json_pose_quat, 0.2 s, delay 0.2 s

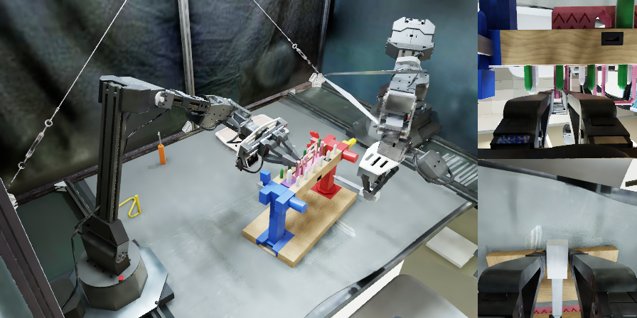R -239 -32 180, -1 4 -100, -16 99 4, 20. L -84 44 208, -95 -19 -26, 20 -98 1, 7. Camera -573 586 755, 63 -49 -60, -62 -79 0
{"right": {"position": [-0.239, -0.032, 0.180], "rotation": [0.004, 0.083, -0.996, -0.020], "gripper": 0.020}, "left": {"position": [-0.084, 0.044, 0.208], "rotation": [0.065, 0.791, 0.075, -0.604], "gripper": 0.007}}

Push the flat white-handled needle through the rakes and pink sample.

{"right": {"position": [-0.232, -0.035, 0.160], "rotation": [-0.004, 0.092, -0.996, -0.006], "gripper": 0.000}, "left": {"position": [-0.083, 0.044, 0.208], "gripper": 0.000}}
